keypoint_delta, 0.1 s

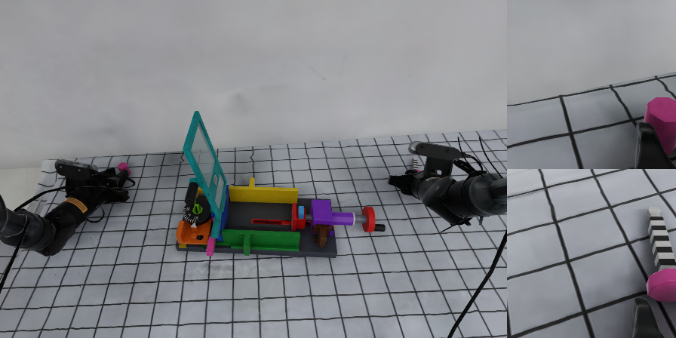R 360 558 480, 23 63 74, 95 1 -30, 31. L -352 551 518, 25 26 93, 96 1 -26, 28. Camera 577, -3 72 69, 100 4 0

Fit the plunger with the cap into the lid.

R503502510499494505507494502 L503502512503500499494501500
